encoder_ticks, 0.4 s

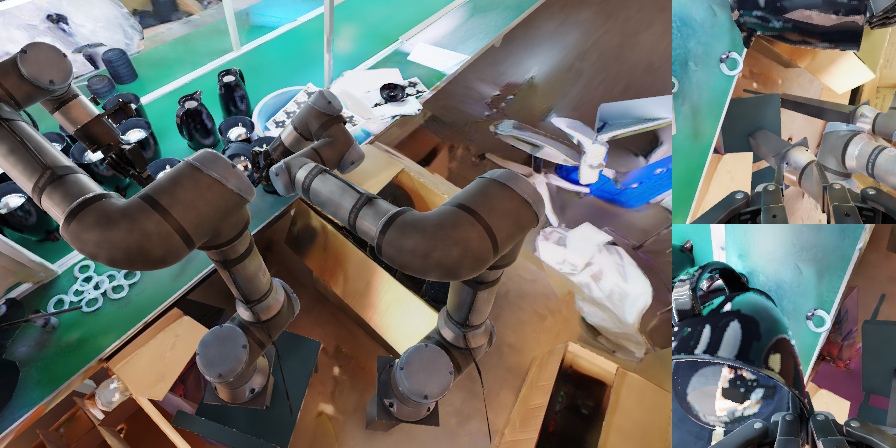R joints -46 -104 -97 -49 126 67, 445 232 281, -20 62 -76, -36 -77 -53, 6. L joints -33 -99 -72 -136 85 73, 334 458 380, -24 -55 -80, -17 -79 59, 28. Camera -191 -29 1045, 56 3 -83, 9 -100 2
1519,869,949,1485,3485,2812,6,1677,920,1231,506,3016,2878,28

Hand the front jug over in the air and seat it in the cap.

1440,952,626,2082,3591,2910,0,1526,701,1460,210,2907,2922,29
